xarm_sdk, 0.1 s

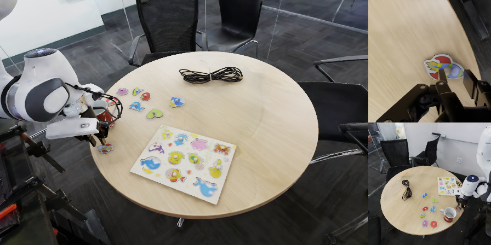R 360 76 42, -1 0 -100, -82 57 1, 30. Camera 341 -493 589, 39 56 -73, 75 -65 -9
arm.set_servo_cartesian([359.7, 75.5, 42.3, 179.5, -0.6, -124.6])
arm.set_gripper_position(290)

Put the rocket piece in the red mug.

arm.set_servo_cartesian([366.4, 77.9, 41.5, 180.1, -0.2, -124.7])
arm.set_gripper_position(289)
